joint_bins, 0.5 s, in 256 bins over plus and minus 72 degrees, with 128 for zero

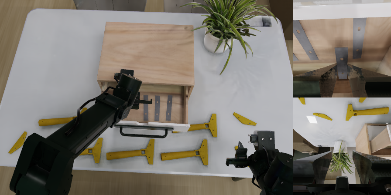R joints -19 69 21 8 -13 -13, 311 -318 233, 75 0 -66, 0 100 1, 44. L joints -25 128 87 -19 -11 -18, 489 58 177, 50 -4 -86, 8 100 1, 17. Camera 154 -14 969, 39 1 -92, 1 -100 -1

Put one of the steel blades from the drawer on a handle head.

128 128 128 128 128 128 133 125 101 112 116 126 125 6
